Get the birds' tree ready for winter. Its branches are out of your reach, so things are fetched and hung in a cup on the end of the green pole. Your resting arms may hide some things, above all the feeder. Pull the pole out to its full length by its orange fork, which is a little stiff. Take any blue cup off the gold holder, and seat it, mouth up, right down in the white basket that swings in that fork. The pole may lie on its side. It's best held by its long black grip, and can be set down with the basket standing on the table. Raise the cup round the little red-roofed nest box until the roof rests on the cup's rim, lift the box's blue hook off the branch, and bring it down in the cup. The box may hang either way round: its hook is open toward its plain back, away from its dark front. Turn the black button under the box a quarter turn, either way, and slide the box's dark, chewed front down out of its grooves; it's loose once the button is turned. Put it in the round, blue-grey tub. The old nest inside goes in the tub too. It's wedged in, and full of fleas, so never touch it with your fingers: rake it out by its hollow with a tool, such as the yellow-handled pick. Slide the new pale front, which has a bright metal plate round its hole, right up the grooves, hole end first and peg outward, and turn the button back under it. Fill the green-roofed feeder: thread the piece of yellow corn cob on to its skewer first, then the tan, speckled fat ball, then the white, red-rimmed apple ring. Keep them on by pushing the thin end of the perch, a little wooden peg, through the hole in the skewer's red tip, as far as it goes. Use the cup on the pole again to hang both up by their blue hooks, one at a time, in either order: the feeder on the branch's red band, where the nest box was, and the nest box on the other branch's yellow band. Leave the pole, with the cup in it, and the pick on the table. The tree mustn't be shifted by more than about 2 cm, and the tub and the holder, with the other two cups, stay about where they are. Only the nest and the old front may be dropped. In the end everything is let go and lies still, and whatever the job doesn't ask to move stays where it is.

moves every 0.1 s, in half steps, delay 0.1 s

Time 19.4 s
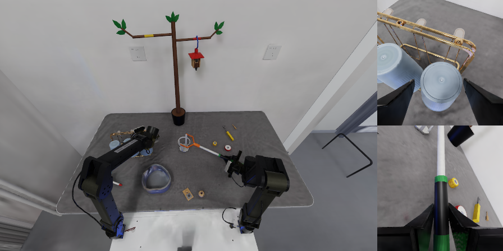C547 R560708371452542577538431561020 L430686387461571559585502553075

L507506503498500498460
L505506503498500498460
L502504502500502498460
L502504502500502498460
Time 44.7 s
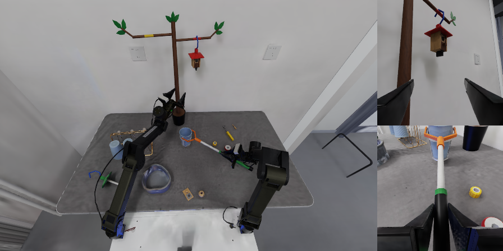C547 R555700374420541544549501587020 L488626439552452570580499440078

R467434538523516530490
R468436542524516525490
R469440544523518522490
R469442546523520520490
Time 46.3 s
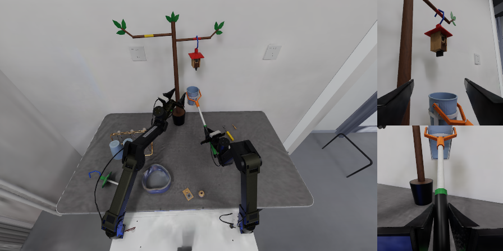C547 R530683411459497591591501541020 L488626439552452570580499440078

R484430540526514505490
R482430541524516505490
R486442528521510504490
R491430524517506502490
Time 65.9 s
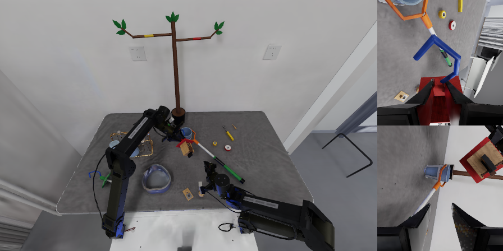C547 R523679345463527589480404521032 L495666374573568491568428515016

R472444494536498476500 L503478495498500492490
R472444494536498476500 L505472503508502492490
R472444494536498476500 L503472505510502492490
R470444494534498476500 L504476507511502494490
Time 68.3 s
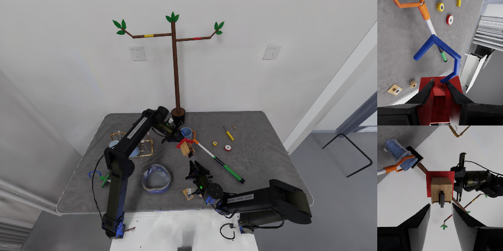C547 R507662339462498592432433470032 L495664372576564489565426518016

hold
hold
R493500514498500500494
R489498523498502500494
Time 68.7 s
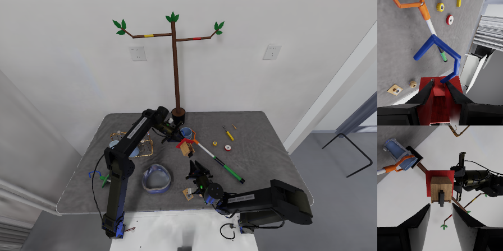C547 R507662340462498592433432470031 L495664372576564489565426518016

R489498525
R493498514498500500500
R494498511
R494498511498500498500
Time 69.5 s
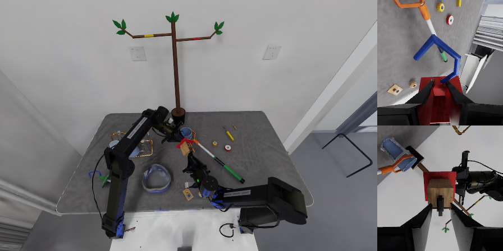C547 R504661346463501593432432473027 L495664372576564489565426518016

R497500507498500500473
R498500502500500500473
R500500500500500500486
R500498500500500502495
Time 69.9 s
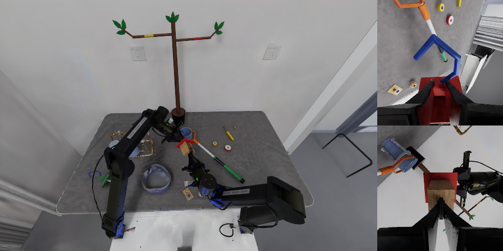C547 R504661347464502593431432474006 L495664372576564489565426518016

R500498500500500500495
R500498500500500500495
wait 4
R500500500495500515495
R500500500488500531495
R502498500485500542495
R502500500483500545495
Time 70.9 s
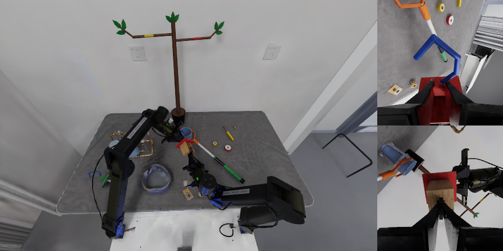C547 R504661347463501593439424477006 L495664372576564489565426518016

R500500500483500545495
R500502500483500543495
R500502500485500542495
R502502500483500543495
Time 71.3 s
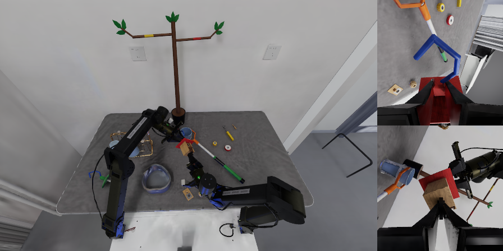C547 R503661347463501593462409486006 L495664372576564489565426519016

R502498500483500545495
R502502500483500545495
R500502500483500545495
R502500500483500545495
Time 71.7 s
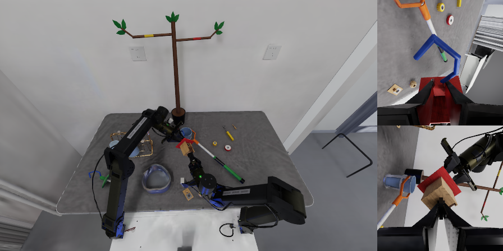C547 R503661347463501593487401496006 L495664372576564489565426519016

R502500500483500545495
R500500500483500545495
R500502500483500545495
R500500500483500545495
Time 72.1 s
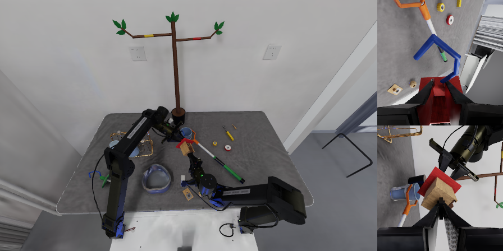C547 R503661347463500593514401506006 L495664372576564489565426519016

R502500500483500545495
R502500500483500545495
R500500500483500545495
R500502500483500543495
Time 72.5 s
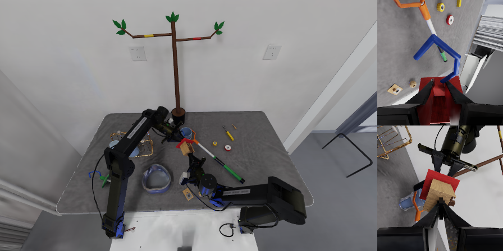C547 R503661347463500593539409515006 L495664372576564489565426519016

R500500500483500543495
R500502500483500543495
R500502500490500529495
R500500500495500513495
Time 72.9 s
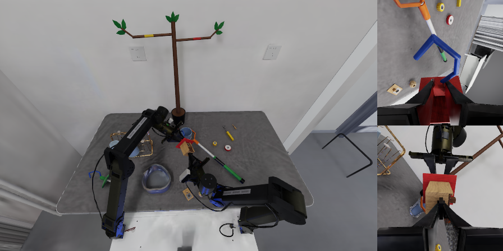C547 R503661347464500593560424523006 L495664372576564489565426519016

hold
hold
hold
R500502500500500500523
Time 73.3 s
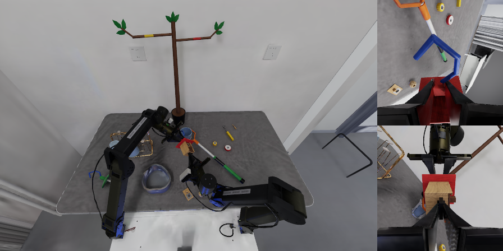C547 R503661347464500593563426524006 L495664372576564489565426519016

R500502500500500500523
R502500500500500500517
L502498498
L501498496
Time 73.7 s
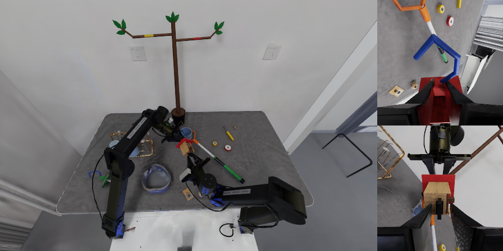C547 R503661347464500593563426524026 L495664373576565490565426517016

L501498496
hold
R507502478
R515502458
R521500448
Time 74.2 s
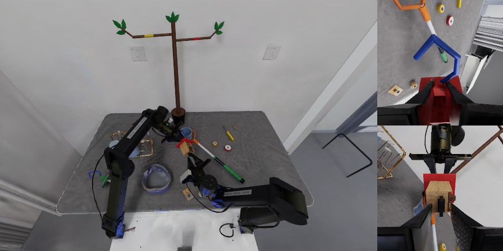C547 R504661345463500593563426525026 L495664373576564490565426518016

R526500449
R518502469
R510502490
R505500505486502503500
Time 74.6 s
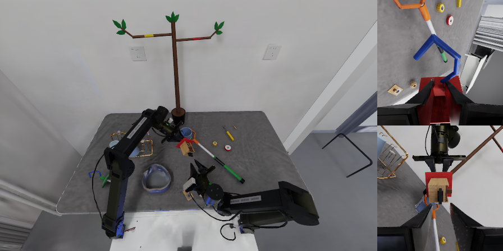C547 R507660337463499593564427525026 L495664373576564489565426518016

R505496511472502510500
R503496514463500516500
R503504512460500515500
R503506512460500515500
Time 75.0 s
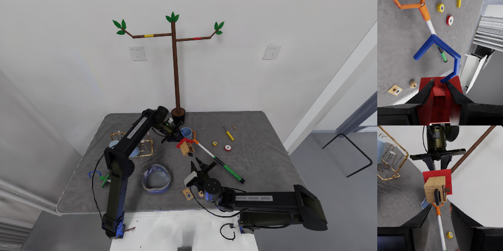C547 R508658339464511592569437535026 L495664373576564489565426518016

R505504511458500515500
R505502511459500517500
R505500511459500517500
R505498511461500517500
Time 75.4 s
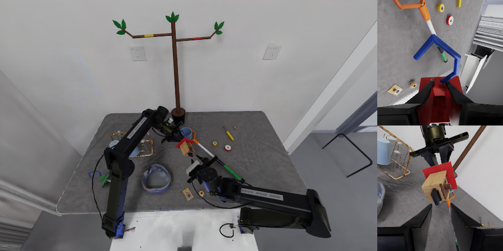C547 R509658341461530587575455549026 L495664372576564489565426518016

R504498509461500517500
R502498510461500517500
R502498510461500517500
R502496510461500517500
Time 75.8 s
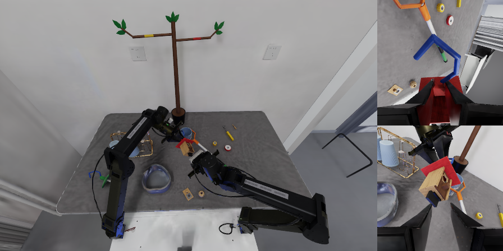C547 R509657344458546578579477557026 L495664372576564489565426518016

R502494508461498517500
R502494508461498519500
R502494508461498519500
R502494508461498517500
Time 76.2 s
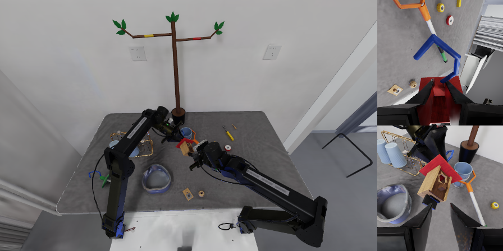C547 R510656347452559565581501559026 L495664372576564489565426518016

R500492508461498517500
R500492508461498517500
R502492508463498516500
R501492506463498516500
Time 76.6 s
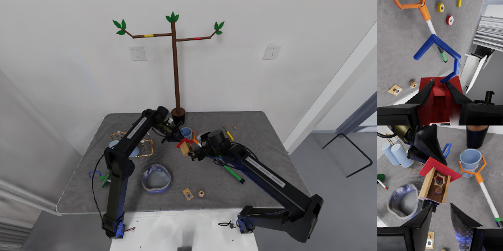C547 R511654349445568549580525555026 L495664372576564489565426518016

R501490506463498518500
R501490506461498519500
R502490508461498519500
R499488506463498516500
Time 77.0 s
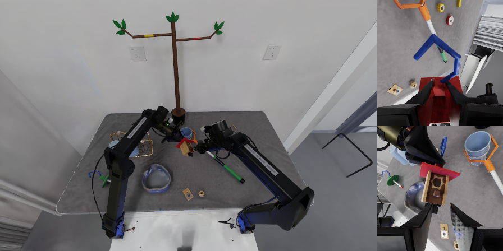C547 R511653352438571532576546545026 L495664372576564489565426518016

R499488506463498516500
R501490506463498518500
R503490505461498519500
R500492502476498511500
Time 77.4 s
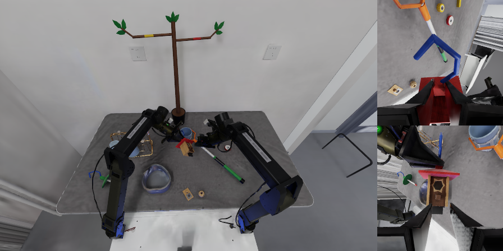C547 R512651354430570515570564530026 L495664372576564489565426518016

R499496496491498504500
R497496495
R498496498
hold
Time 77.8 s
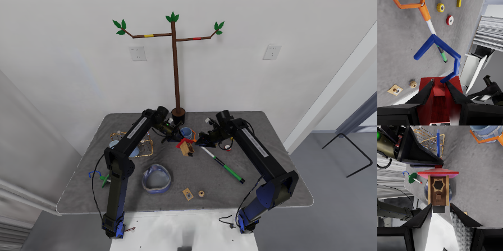C547 R512651355428568510568569525026 L495664372576564489565426518016

hold
hold
hold
hold
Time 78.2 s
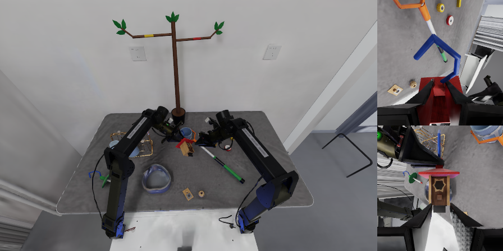C547 R512651355428568510568569525026 L495664372576564489565426518016

R488510501
R478518501
R474520504
R485514507
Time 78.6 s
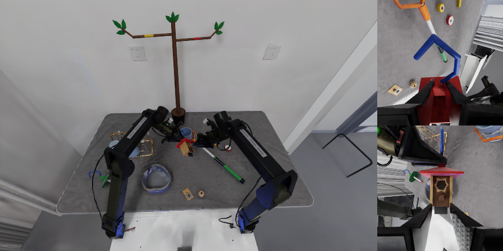C547 R509652354427568509567569527026 L495664372576564489565426518016

R490512508
R492514508
R489514506
R489514506
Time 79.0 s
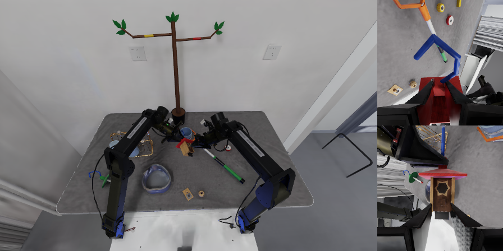C547 R507654355427568509567569527026 L495664372576564489565426518016

R489514506
R489514506
R493510506
R497506507500502498473
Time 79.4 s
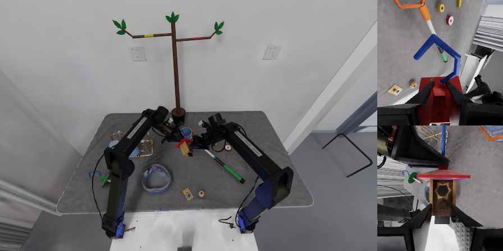C547 R504656355427568509567569527026 L495664372576564489565426518016

R501504506500502498473
R501504504500502498485
R500500502500500500493
R500500502500500500493
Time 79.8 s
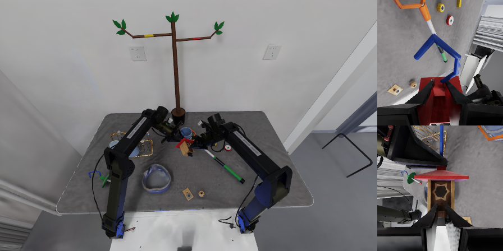C547 R504657355428568509568568526008 L495664373576564489565426519016

R500500502500500500493
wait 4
R505500485
R510500471
R517500455
R521502444
R523502438
